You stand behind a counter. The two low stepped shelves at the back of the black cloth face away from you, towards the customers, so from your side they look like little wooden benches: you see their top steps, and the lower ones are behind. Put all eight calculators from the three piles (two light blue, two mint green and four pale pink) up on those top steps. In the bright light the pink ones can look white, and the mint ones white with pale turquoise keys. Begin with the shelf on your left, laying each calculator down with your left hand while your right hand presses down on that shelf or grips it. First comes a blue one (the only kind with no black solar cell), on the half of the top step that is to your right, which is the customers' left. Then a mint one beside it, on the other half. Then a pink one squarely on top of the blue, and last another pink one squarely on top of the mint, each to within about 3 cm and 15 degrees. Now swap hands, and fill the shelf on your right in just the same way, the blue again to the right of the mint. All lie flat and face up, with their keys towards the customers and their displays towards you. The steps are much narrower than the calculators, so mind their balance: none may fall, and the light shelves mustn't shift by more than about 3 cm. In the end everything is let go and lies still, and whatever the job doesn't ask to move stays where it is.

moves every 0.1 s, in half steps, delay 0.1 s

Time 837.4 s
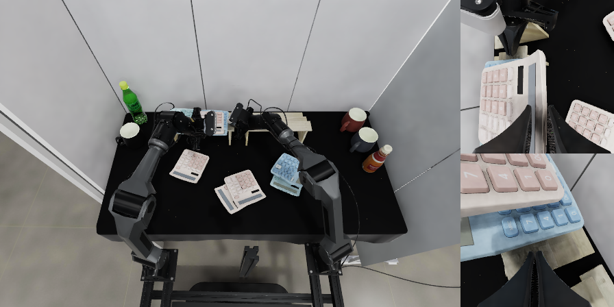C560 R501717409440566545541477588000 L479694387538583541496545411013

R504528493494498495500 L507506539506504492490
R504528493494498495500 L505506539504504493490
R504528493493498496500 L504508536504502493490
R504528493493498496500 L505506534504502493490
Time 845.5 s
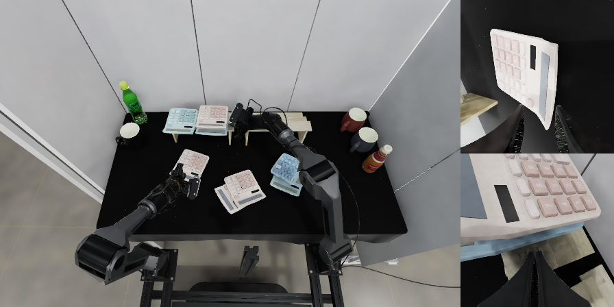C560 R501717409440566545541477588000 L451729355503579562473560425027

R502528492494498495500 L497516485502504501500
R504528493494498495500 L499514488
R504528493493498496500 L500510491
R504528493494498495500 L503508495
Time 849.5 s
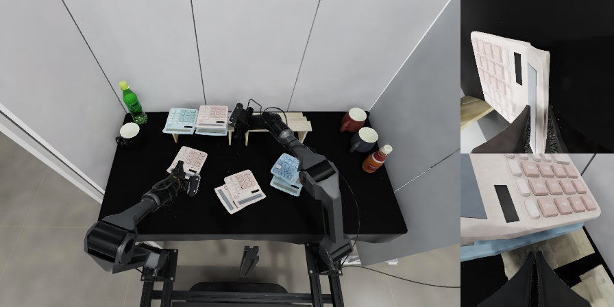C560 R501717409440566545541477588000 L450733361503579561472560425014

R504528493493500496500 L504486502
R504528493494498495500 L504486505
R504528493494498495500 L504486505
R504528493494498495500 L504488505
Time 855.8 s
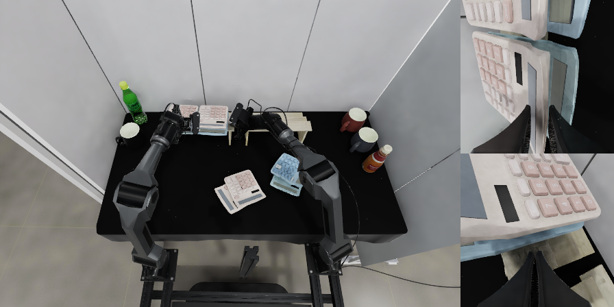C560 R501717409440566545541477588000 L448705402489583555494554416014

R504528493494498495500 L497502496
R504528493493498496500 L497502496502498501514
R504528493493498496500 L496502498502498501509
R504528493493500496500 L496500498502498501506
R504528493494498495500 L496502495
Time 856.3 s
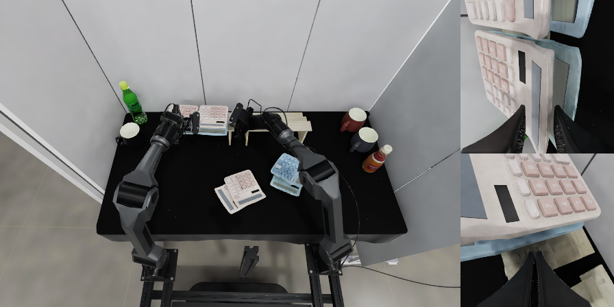C560 R501717409440566545541477588000 L447704402488582556494555417023

R504528493494498495500 L498504495
R504528493493498496500 L499504497
R504528493493500496500
R504528493494498495500 L499498497497500501506
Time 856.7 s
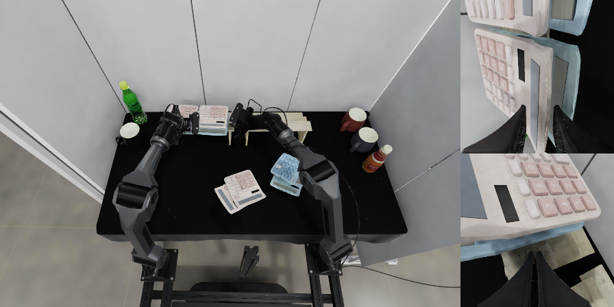C560 R501717409440566545541477588000 L447705402488582556495555417023

R504530493494498495500 L500492496497500501506
R504528493493498496500 L499494497
R504528493493500496500 L501494498
R504528493494500495500 L503494499
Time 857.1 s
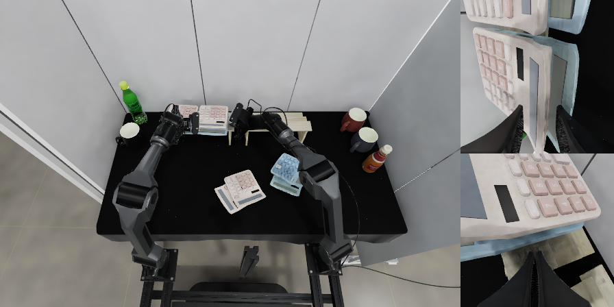C560 R501717409440566545541477588000 L447704402487583555495555417028

R504528493494498495500 L503494499
R504528493494498495500 L503494499
R504528493494498495500 L503494499
R504528493493498496500
R504528493494498495500
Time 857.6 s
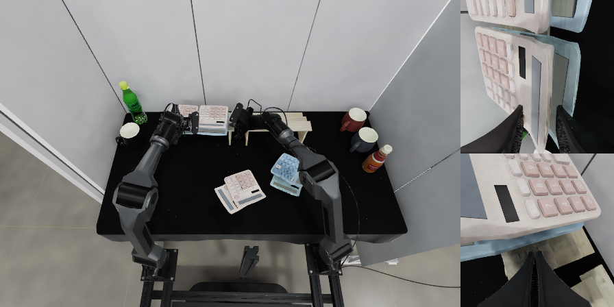C560 R501717409440566545541477588000 L447703402487582555495555417028

R504528493493498496500
R504528493494500495500
R504528493493498496500
R502510496493498496500
R500492500494498495500
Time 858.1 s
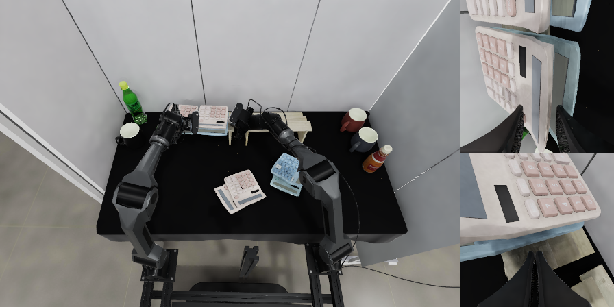C560 R501717409440566545540477588000 L447703401487583555494555416028

R513466493495498493500 L503488490
R525442486499500493500 L504474479
R525436486 L505470478
R539434486512502490534 L524458474502500492472
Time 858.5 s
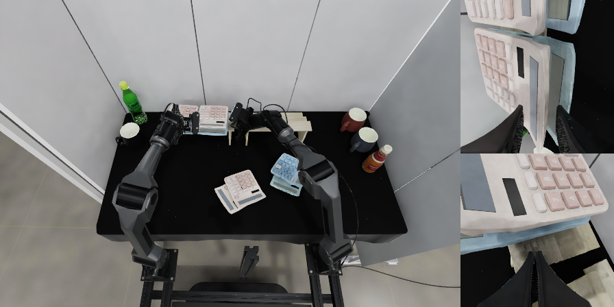C560 R503716406443573539536479591000 L447701399487583554494554416028

R551434484522500484534 L547454470501498485472
R553440484523500481523 L553456471501496480487
R552446486525500481505 L568466477499496475500
R550450485527500482500 L578478484498496474500
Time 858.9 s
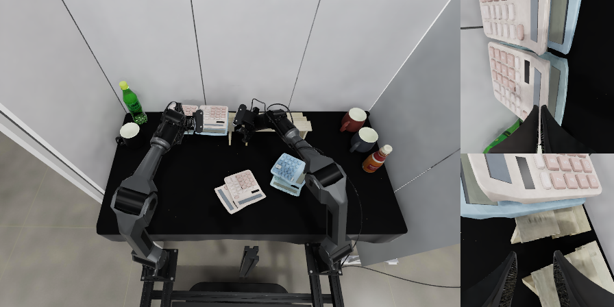C560 R511713402452577542532470590033 L455695396493583555498555416000

R549454483529500483500 L588484487497496471500
R536454491526500489500 L570494491496496478500
R540454491526498489500 L570504495496496478500
R548456486529498488500 L577510499494496477500
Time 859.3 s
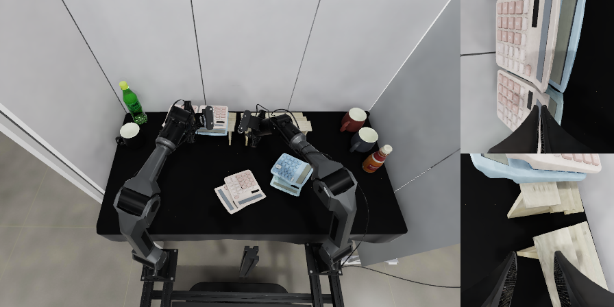C560 R519712398460578548526460588033 L467691394503584555506555416000

R556458479530498486500 L588510500493496474500
R544456489528498490500 L572508501494498481500
R547458488528498490500 L571512503494498481500
R556462484529498488500 L575514507493496478500
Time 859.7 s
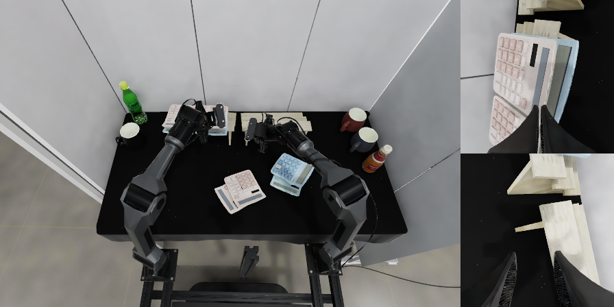C560 R527712393467578553520451585033 L480691394512584553512552416000

R566464477531498484500 L588516509493496474500
R552462486528498490500 L571516507495496479500
R552464486528498490500 L570522513495496479500
R558466483530498490500 L574524522494494477500
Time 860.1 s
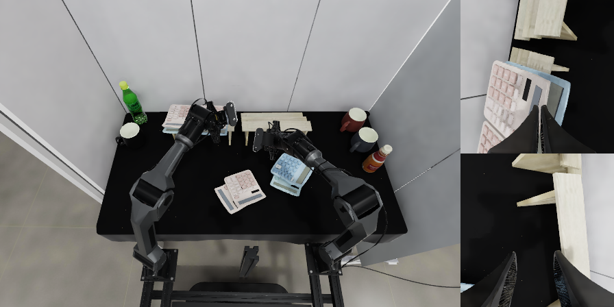C560 R536713388473577558511442581033 L490693395519584551518548414000

R568470477531496489500 L586526530496494473500
R554468487526498493500 L569522524496494478500
R552468486527496491500 L563528530496492478500
R557472482530494490500 L561536538495490475500
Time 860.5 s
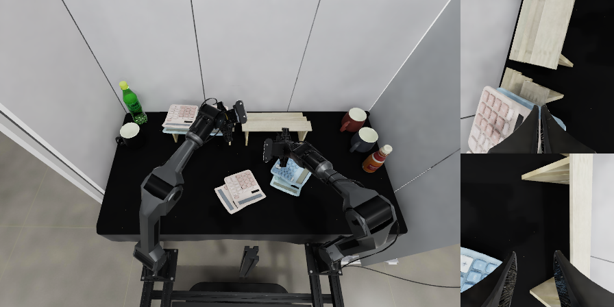C560 R547714382479573565502434575033 L502698399527583549526543413000

R566474476531494489500 L568544546494490472500
R548472484526496493500 L555536537494492477500
R549472483526494493500 L545534534495492479500
R554476478528494490500 L539530533497492480500
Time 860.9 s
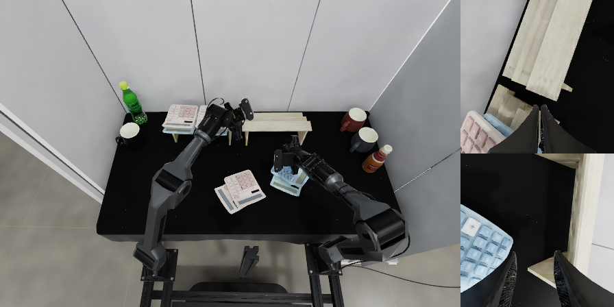C560 R556716377482569570493428570033 L510704404533582547533537413000

R566480471530492486500 L541530539497490480500
R545476483524494492500 L527524530497492485500
R543478482524492492500 L515514519498494490500
R549482475525490490500 L504504509499496493500
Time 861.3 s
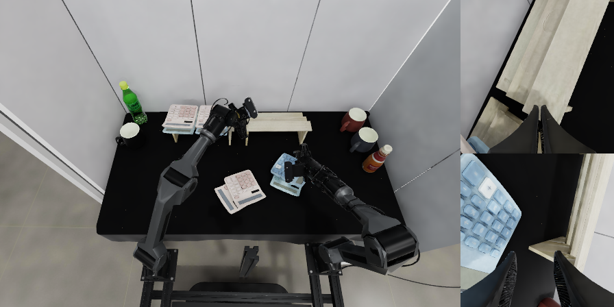C560 R566718371486565575483424563033 L515709408538580547539532414000

R559490468528488485500 L503498508501496494500
R538484479522492491500 L502498510501496494500
R534490477521488486500 L500498509
R537496472520484483500 L499500506
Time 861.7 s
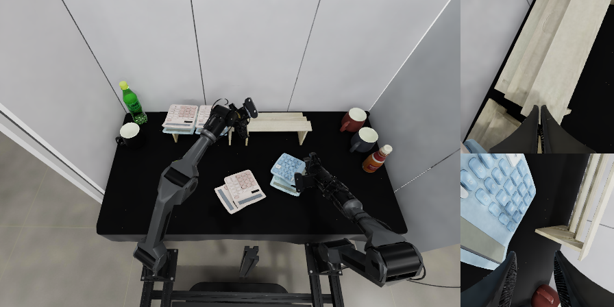C560 R576721365487560579474421556033 L516709409539579547540531414000

R543504468522482480500 L497502505
R528510472515478483500 L498502504
R513508480511476488500 L497504501
R505506487508478493500 L498504499
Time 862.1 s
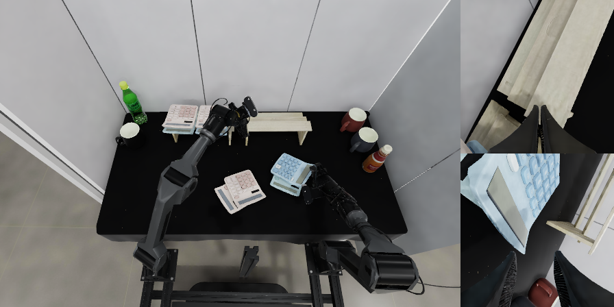C560 R582726359487559580461423551033 L516709409539578548541532415000

R500504491506482496500 L498504499
R498502495505486498500 L500504500
R496500498503486499500 L501504498
R495500502502488501500
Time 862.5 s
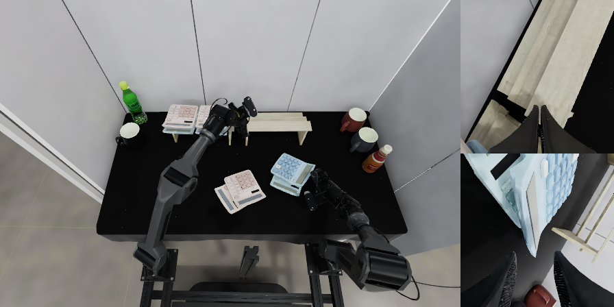C560 R583729356481560578453425546033 L516709410539579548542531415000

R492500503501488503500
R492500503500490504500
R492502503500490504500
R494498504502492505500
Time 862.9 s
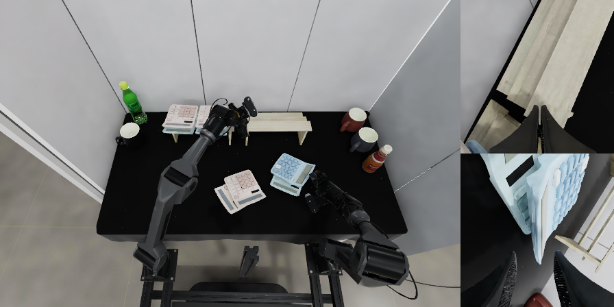C560 R583732355477562575450426545033 L516709410539579548542531415000

R495492506504494505500
R496488507505496503500
R496486507
R496486507
